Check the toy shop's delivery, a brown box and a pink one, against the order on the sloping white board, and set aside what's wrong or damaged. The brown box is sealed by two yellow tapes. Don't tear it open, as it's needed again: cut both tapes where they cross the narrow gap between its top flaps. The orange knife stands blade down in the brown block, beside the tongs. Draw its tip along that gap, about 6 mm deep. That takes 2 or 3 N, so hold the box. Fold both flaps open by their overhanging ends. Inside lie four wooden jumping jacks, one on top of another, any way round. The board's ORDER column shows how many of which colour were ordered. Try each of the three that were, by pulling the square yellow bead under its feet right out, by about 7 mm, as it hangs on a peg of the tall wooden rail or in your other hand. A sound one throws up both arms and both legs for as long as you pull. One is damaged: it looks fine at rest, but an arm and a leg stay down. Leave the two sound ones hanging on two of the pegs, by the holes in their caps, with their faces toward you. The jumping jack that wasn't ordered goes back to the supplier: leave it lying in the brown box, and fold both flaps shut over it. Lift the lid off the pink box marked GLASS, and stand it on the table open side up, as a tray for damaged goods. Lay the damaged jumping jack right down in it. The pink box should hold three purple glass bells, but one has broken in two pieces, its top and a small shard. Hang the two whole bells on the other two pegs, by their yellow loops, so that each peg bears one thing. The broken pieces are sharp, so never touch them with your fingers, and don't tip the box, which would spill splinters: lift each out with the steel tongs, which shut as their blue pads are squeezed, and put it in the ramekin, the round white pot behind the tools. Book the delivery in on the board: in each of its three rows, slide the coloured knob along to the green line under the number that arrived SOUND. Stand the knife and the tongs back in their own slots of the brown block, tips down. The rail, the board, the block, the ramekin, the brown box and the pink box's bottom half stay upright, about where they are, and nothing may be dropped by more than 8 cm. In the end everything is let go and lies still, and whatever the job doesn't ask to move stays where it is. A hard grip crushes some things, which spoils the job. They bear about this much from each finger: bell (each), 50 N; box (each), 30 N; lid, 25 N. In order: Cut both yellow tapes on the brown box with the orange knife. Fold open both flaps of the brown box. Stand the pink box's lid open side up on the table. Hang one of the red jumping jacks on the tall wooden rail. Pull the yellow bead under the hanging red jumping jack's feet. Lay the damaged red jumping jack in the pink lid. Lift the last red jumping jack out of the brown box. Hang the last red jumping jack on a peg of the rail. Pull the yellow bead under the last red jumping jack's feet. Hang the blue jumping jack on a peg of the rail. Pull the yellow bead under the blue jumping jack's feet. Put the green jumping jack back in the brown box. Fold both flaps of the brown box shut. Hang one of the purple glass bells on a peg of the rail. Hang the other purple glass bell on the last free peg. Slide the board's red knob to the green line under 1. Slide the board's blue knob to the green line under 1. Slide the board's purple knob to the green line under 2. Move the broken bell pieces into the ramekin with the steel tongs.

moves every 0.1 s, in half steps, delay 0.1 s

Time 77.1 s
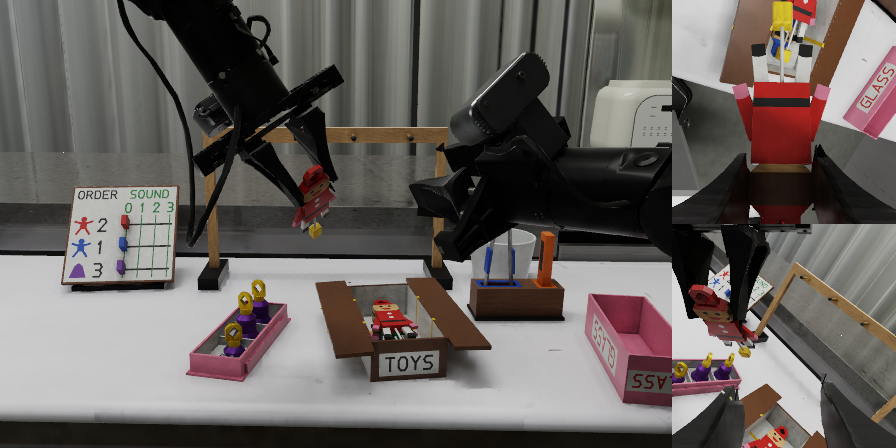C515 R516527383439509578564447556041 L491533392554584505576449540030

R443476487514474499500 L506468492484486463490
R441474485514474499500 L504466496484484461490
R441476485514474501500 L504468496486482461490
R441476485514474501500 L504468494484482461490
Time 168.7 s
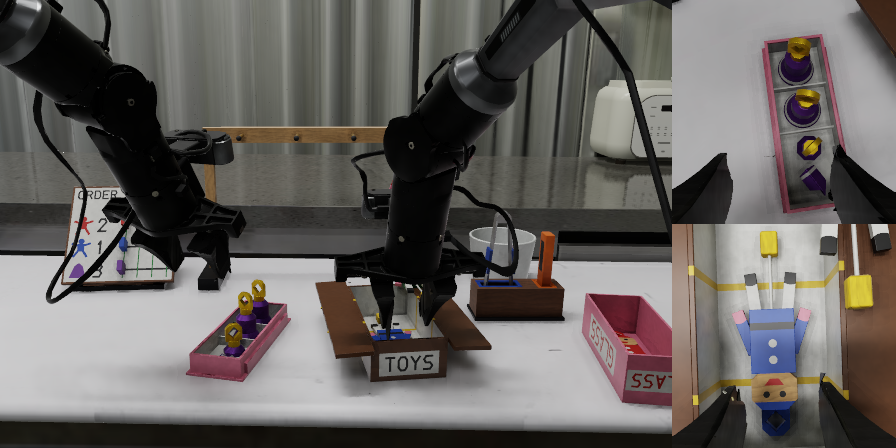C515 R516575410496593536599500511039 L460558412521585549592500460050

R498526502
R498520502
R498518502
R498522502
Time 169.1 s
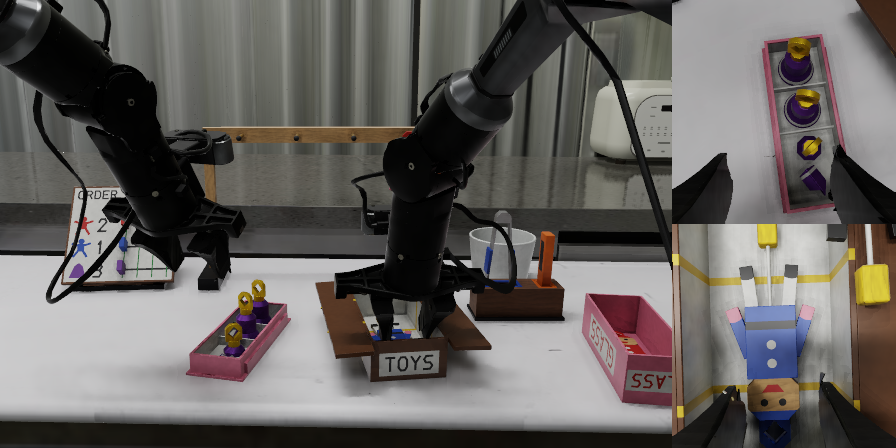C515 R516578410496593536599500511039 L460558412521585549592500460050

R498524502
R498522502
R498522502
R500516500
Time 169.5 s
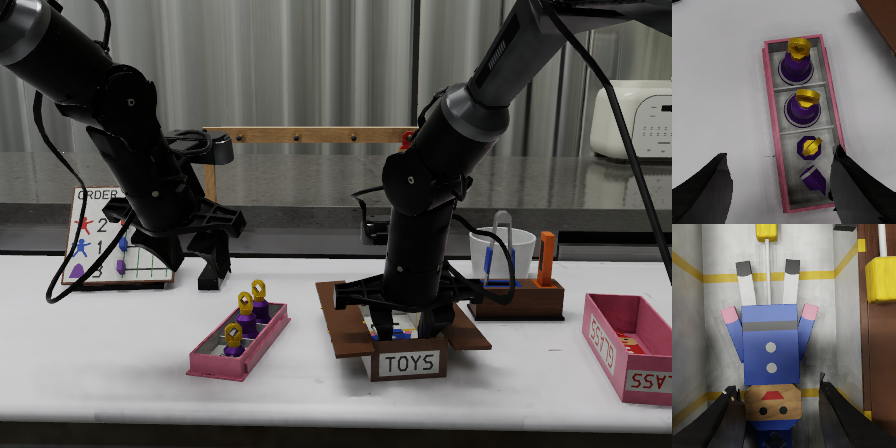C515 R516581410496593536599500511039 L460558412521585549592500460050

R500510498
R502508498
R500508498
R500508498
R500508498
R500506498
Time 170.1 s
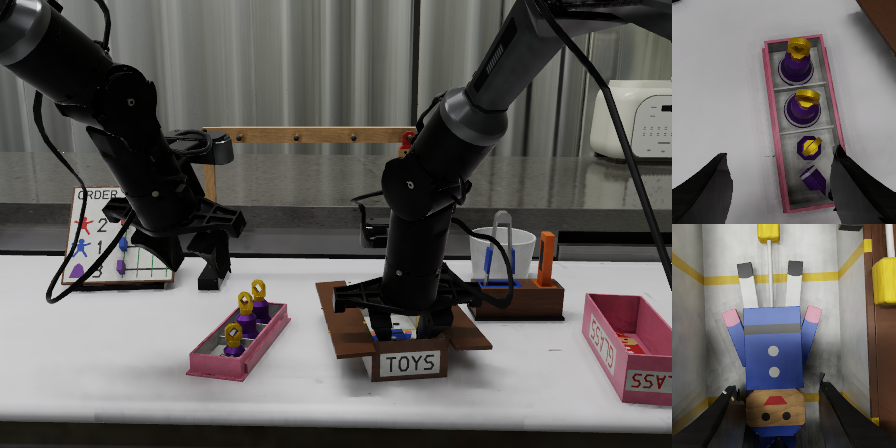C515 R515582411496593537599500511039 L460558412521585549592500460050

R500506498
R500506496500498500492
R502506496500498500492
R500504498500500500485
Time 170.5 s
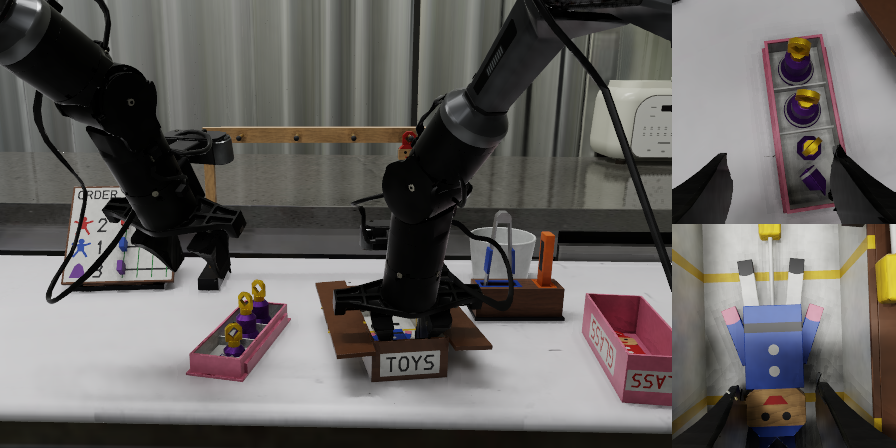C515 R516583410496593536599500512032 L460558412521585549592500460050

R498498502500500500485
R498498502500500500485
R500498502500500500492
R500498502500500500492
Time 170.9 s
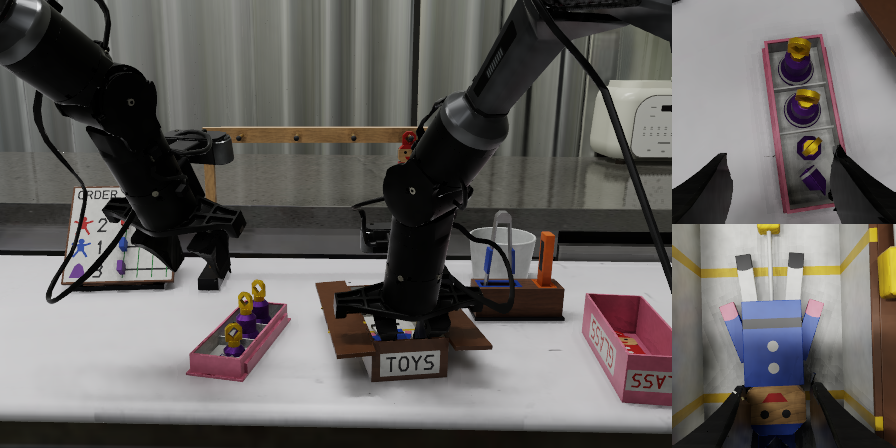C515 R516583410496593537599499512030 L460558412521585549592500460050

R500498502500500500492
hold
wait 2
R496476500 L452500497
R494452498 L403498491
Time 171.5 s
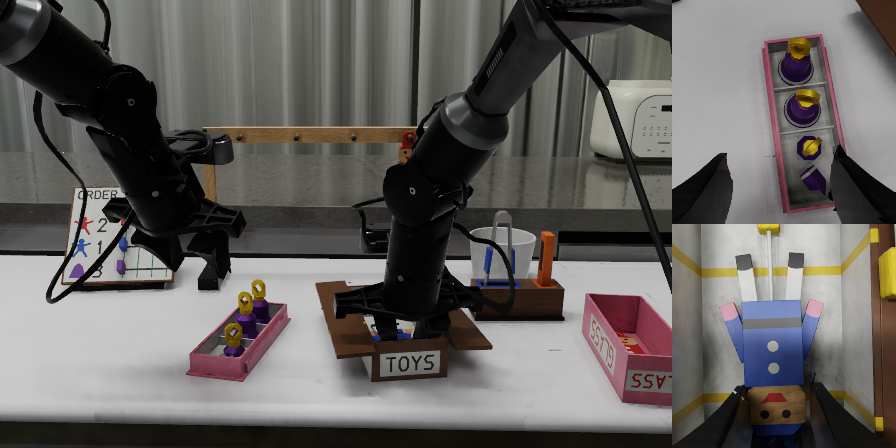C515 R516583410496593536599499513030 L460558412521585549592501460050

R496434496 L415498493
R496422496 L456498496
R496418496 L492498498
R498418496504500502490
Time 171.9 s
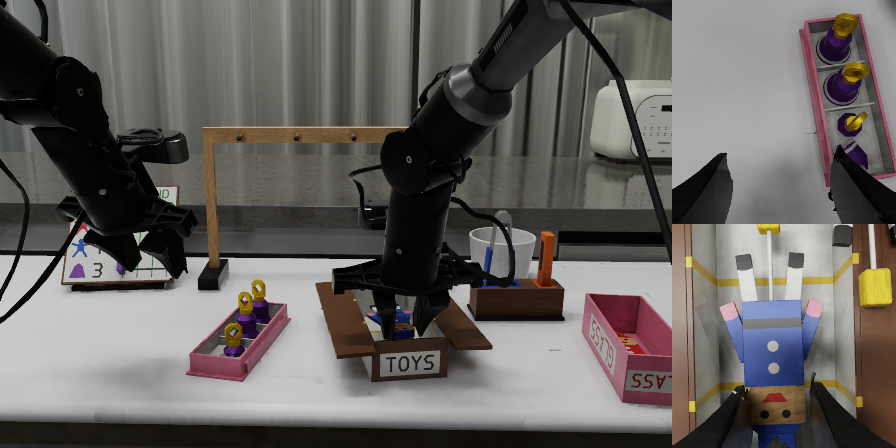C515 R515575410496593536599499512030 L448557410521585548592501460050

R500404498514488497490
R500390502526478495490
R500402506529460482490
R500420508530448470490
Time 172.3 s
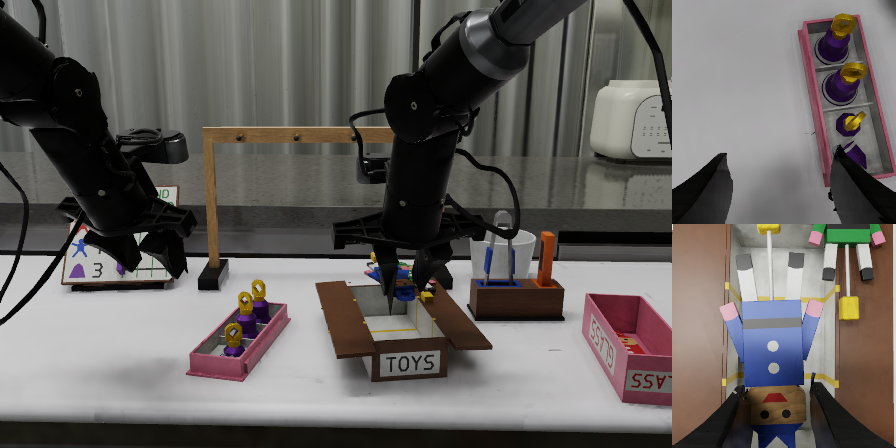C515 R515561410495591542598497519030 L449557410521585548592500460050

R501438510528440458490
R499444514530440454490
R499446518529440452490
R497444522529442452490
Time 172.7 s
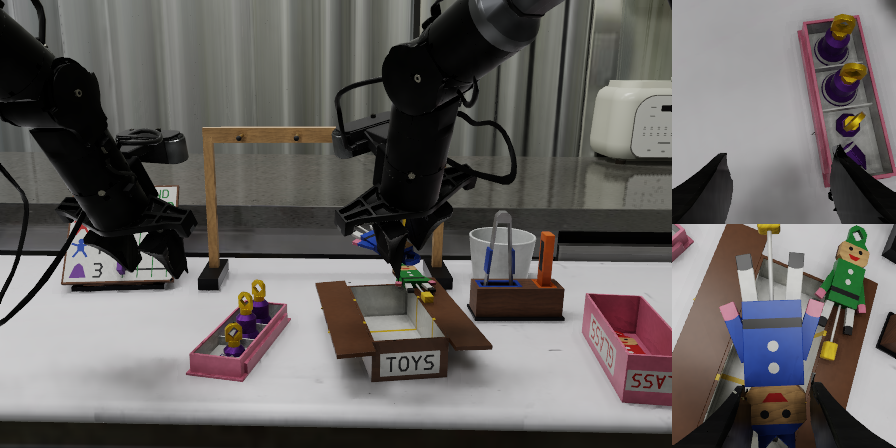C515 R514553411497585552584474547030 L449557410521585549592500460050

R493444526527442450490
R492444533527442450490
R490446537527444448490
R490450539527446446490
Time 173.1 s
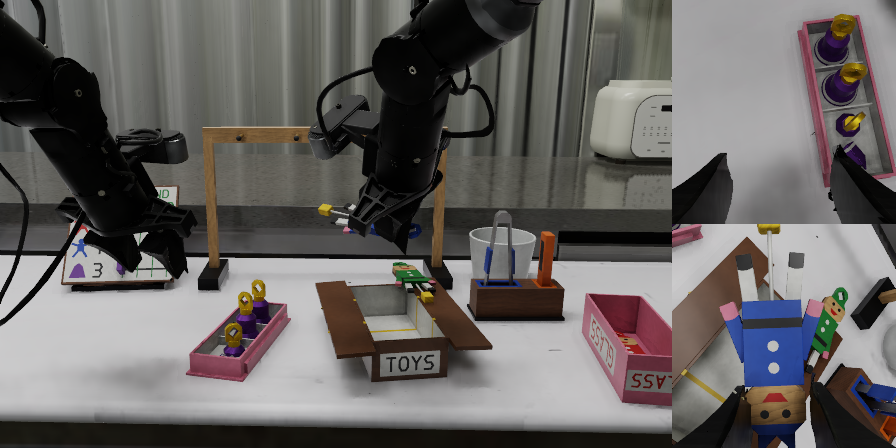C515 R513546415499579561555449566030 L449557410521585549592500460050

R486456543527448444490
R484464545525448443490
R483470547523450441490
R483470549523450439490
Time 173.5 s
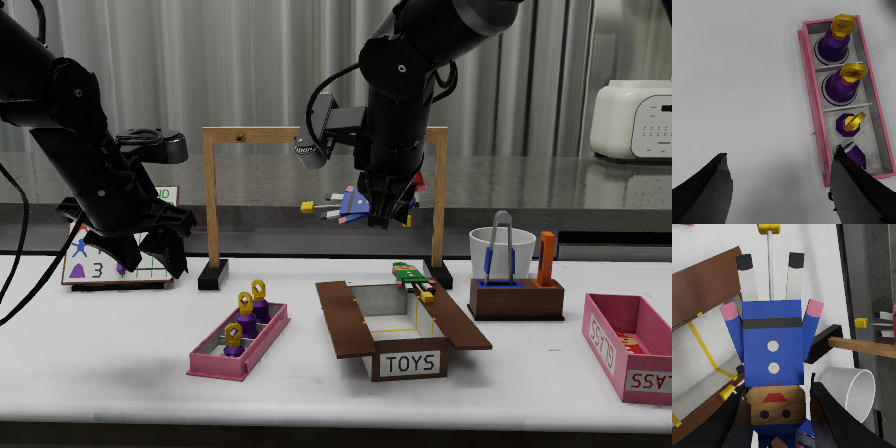C515 R511541421502572570517431570030 L449557410521585549592500460050

R483470549523450439490
R483470551523452437490
R483470551523454437490
R483470551522454435490
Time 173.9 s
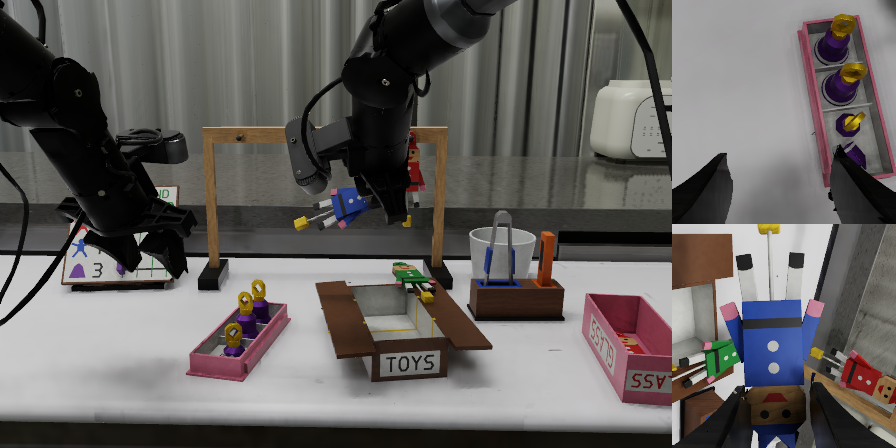C515 R509540428504565576475427564030 L449557410521585549592500460050

R485468551522456433490
R489466553522458431490
R493466554522460431490
R497466554522462431490
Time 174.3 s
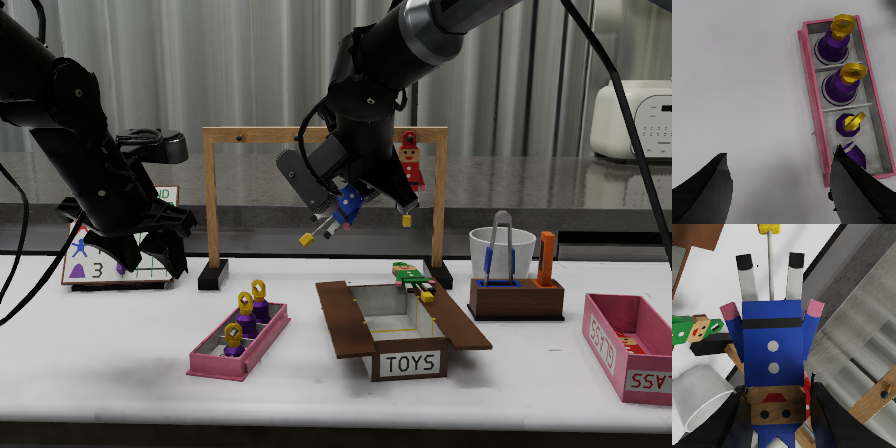C515 R506539436505557582437438547030 L449557410521585549592500460050

R499464554522464429490
R501462554522466427490
R507460556522468425490
R511458555522470425490
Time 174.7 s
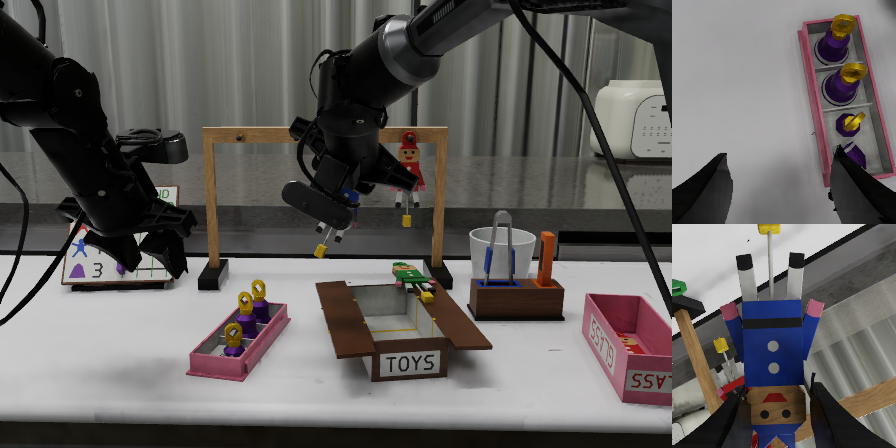C515 R503539444505550587410464526030 L449557410521585549592500460050

R514456571523478437490
R517454585523486449490
R519454589518496467490
R521454583515500481490
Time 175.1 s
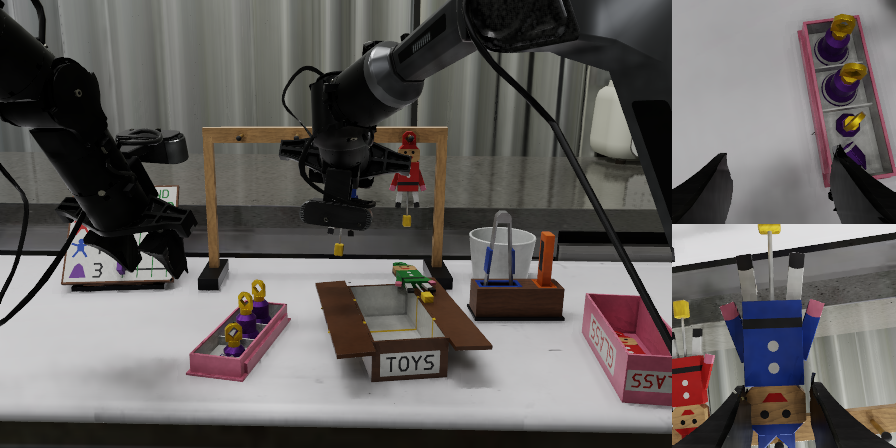C515 R501540455504543590401491509030 L449557410521585549592500460050

R521454553511502489490
R522452527510504493490
R521450509510504495490
R518448503512504497490
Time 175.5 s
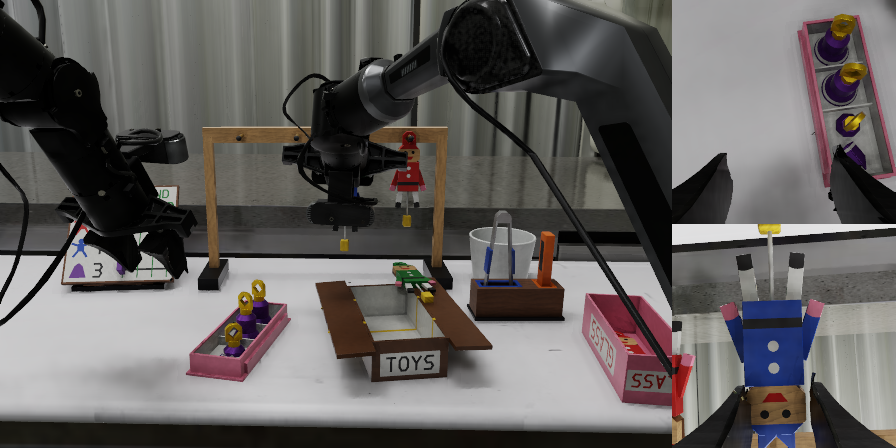C515 R501541463505542591400496507030 L449557410521585549592500460050

R520446503512506497490
R520446503512506497490
R518452503510504497490
R516458501508504498490
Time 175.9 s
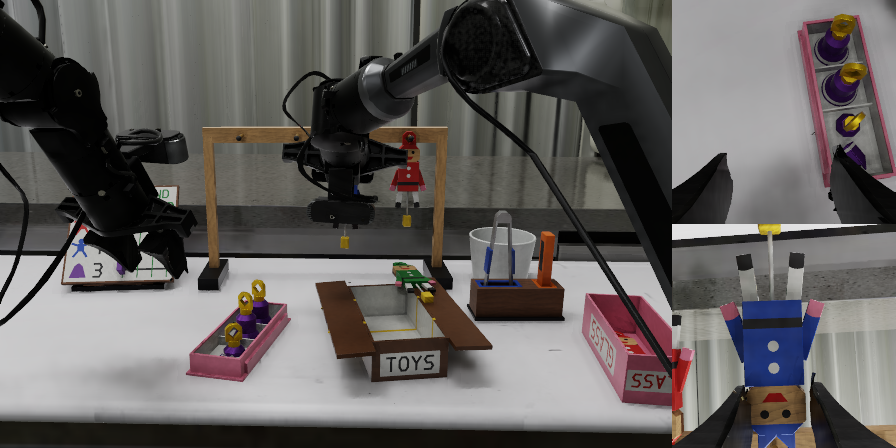C515 R502539463505540591400496507030 L449557410521585549592500460050

R512472501506504498490
R508488500
hold
hold
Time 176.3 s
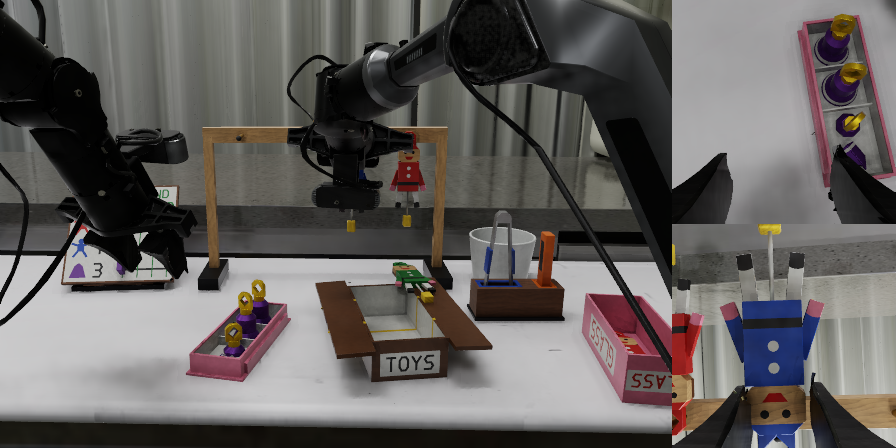C515 R503535464507537593400497509030 L449557410521585549592500460050

R498504500
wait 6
R500500508
R503496516496500498490
R503498520
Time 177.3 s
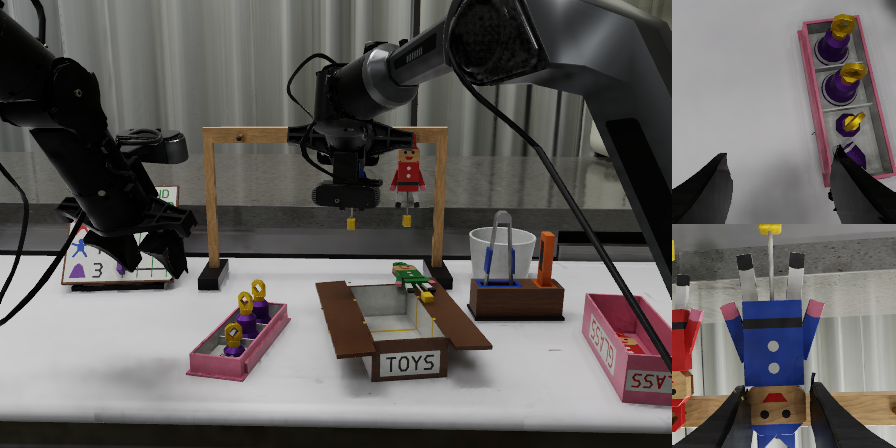C515 R503533465507536593400497509030 L449557410521585549592500460050

R505506520
R503512518
R501512518
R501514522
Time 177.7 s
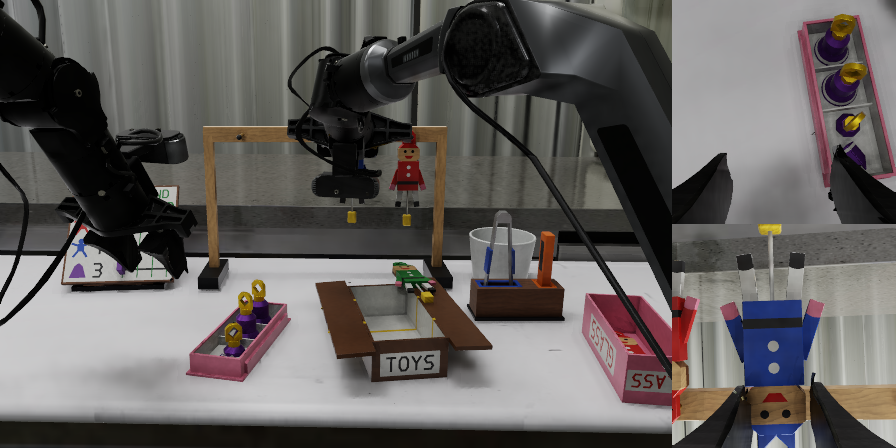C515 R503532467508537592400498510030 L449557410521585549592500460050

R501514522
R503510520
R501502520
R499496520
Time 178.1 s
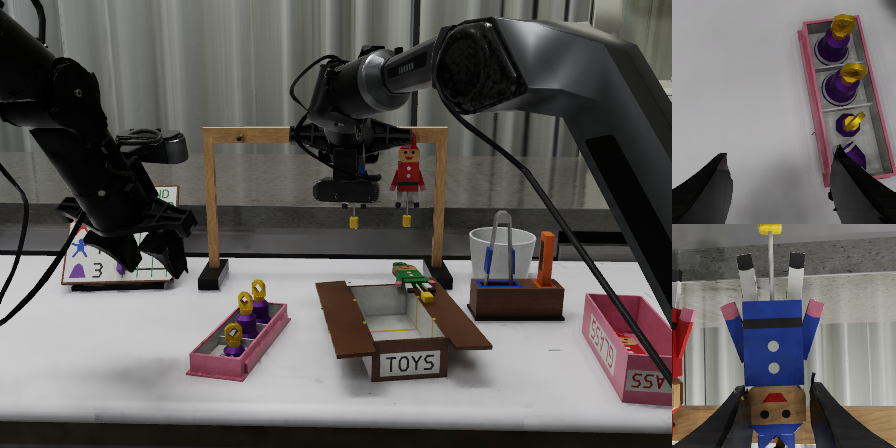C515 R504535469510539592401499511030 L449557410521585549592500460050

R497500518
R497500512
R498500508
R496500504
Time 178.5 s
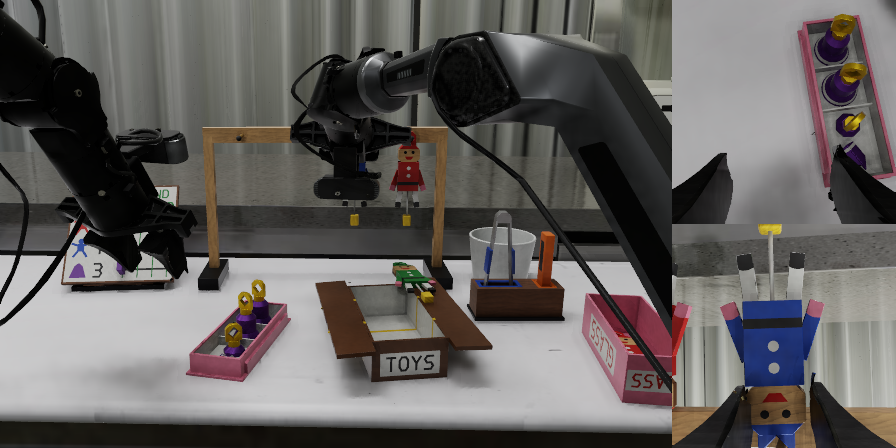C515 R504534472510539592401499511030 L449557410521585549592500460050

R496500504
R496500504
R496500504
R496500504
R496498502
R496498502
R496500502
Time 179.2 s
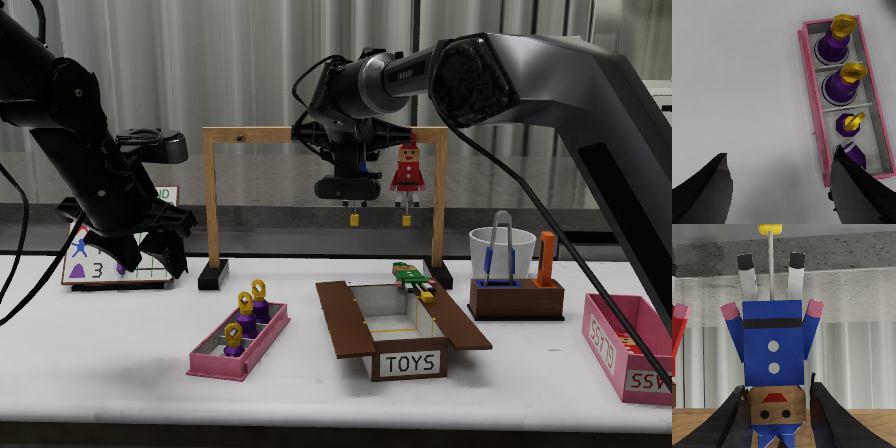C515 R504534472509539592401499511030 L449557410521585549592500460050

hold
hold
hold
hold
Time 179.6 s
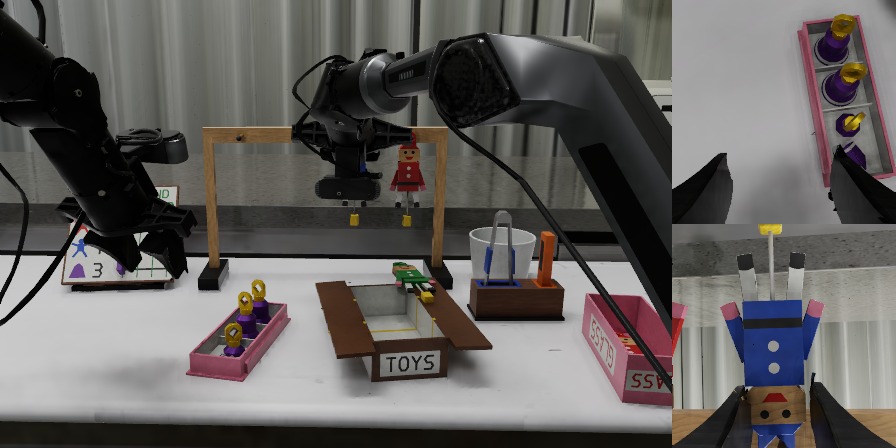C515 R504534472509539592401498510030 L449557410521585549592500460050

R498500498502498500517
R498500498502498500517
R498500498500500500512
hold
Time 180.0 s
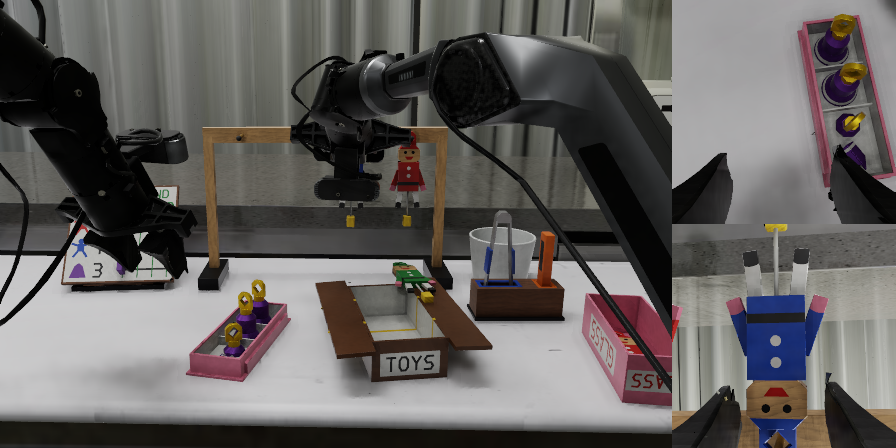C515 R504535472508538592400498509046 L449557410521585549592500460050

hold
hold
R500498468
R497498440
R496502430497502514492
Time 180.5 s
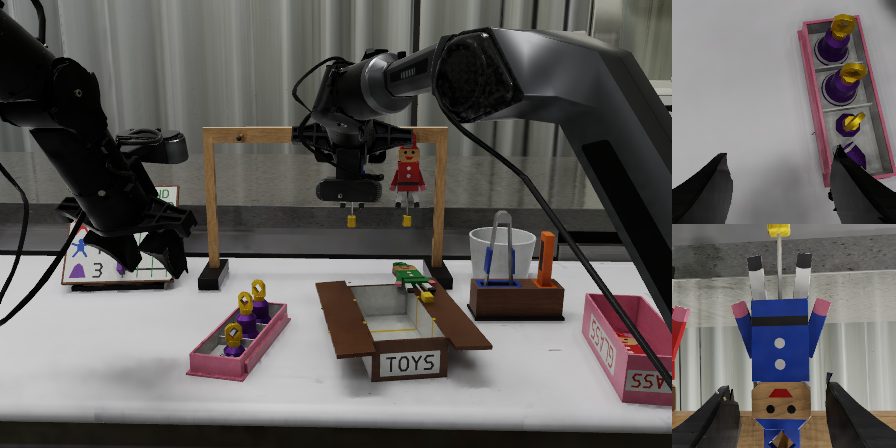C515 R505535470508539592400499510046 L449557410521585549592500460050

R490504434496502528492
R494510456491504551487
R497518476486508567491
R495524486482512577500
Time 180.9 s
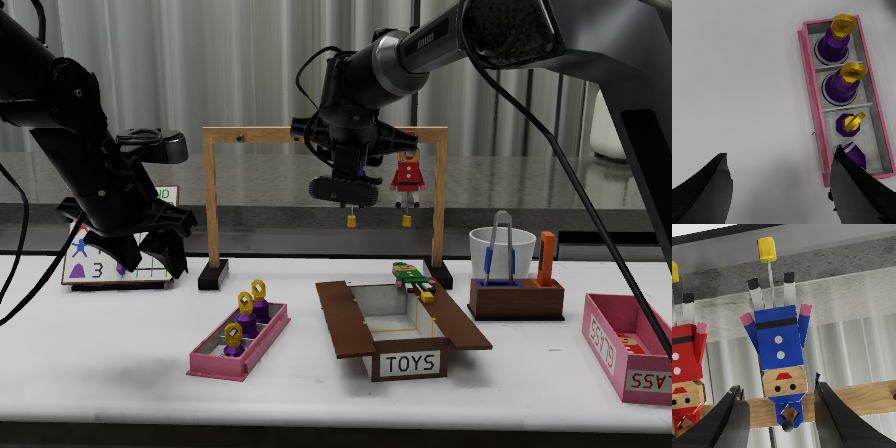C515 R504534460503542591402482511033 L449557410521585549592500460050

R500530492479514583500
R500532492479516585500
R494532492479518587500
R492528494479520587500
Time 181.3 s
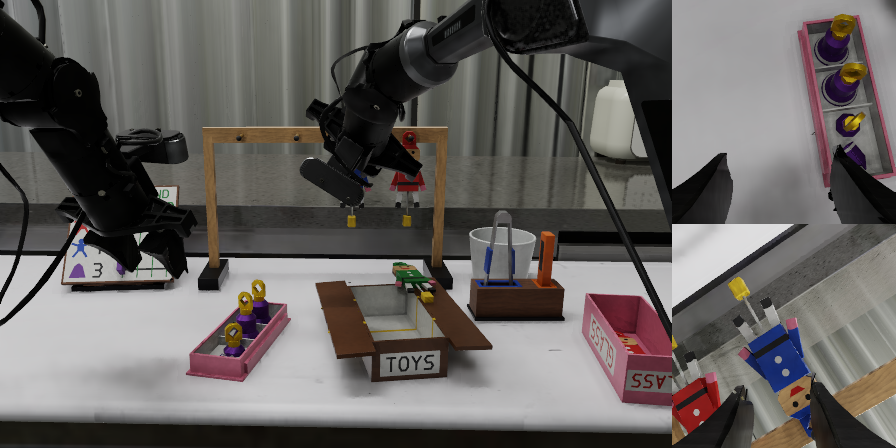C515 R504537459492550586419446523030 L449557410521585549592500460050

R488526497481520589500
R486522499483522591500
R486520501485526593500
R486518503485528593500
